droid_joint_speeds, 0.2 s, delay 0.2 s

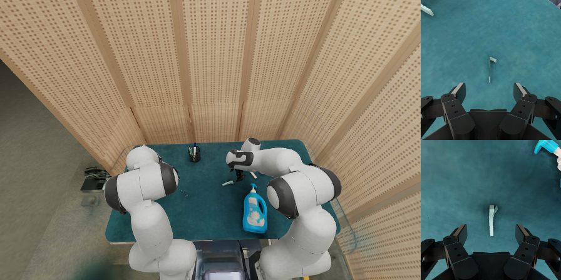R joints 8 13 8 -133 23 142 20, 477 -69 96, -10 26 -96, -93 -37 0, 70. L joints 1 15 20 -132 -31 117 119, 414 318 91, -23 -50 -84, -86 51 -6, 70. Camera -89 46 1147, 63 4 -77, 3 -100 -2

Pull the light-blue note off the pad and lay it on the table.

[-0.01, 0.00, 0.00, 0.00, 0.00, 0.00, 0.00, 0.17, 0.00, 0.00, -0.01, 0.00, 0.00, 0.00, 0.00, 0.18]
